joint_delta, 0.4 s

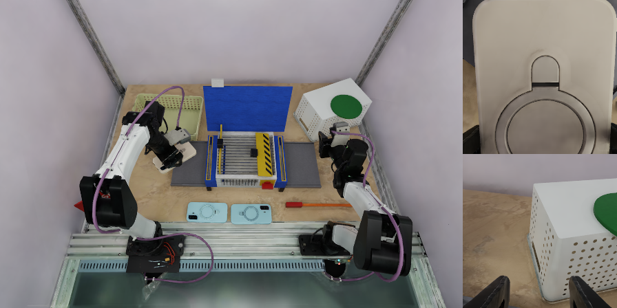R joints -9 65 23 27 -16 -7, 364 -314 172, 96 13 -26, 15 -99 5, 38. L joints -6 87 75 -71 12 45, 283 247 147, 10 -20 -97, -77 -63 6, 75. Camera -166 25 949, 50 1 -87, 0 -100 -1

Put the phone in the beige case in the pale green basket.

R465542484575471333499 L536640671499478374489
